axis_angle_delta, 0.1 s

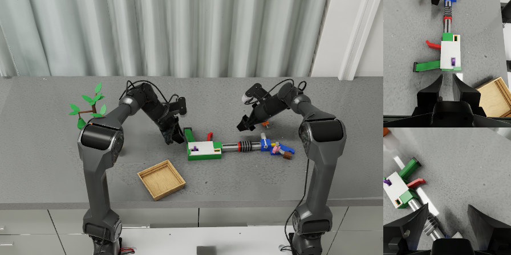R 386 -157 74, 31 49 -82, 76 -65 -10, 76. L 310 79 81, 2 -50 -87, -100 -5 1, 17. Camera -653 64 1065, 71 -2 -70, -2 -100 0

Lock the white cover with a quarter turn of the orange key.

right position: 2.7 -5.8 -1.0; rotation: -0.19 -0.18 -0.97 16.8; gripper: 7.7
left position: 0.1 0.2 0.1; rotation: 0.49 -0.87 0.10 0.4; gripper: 1.6
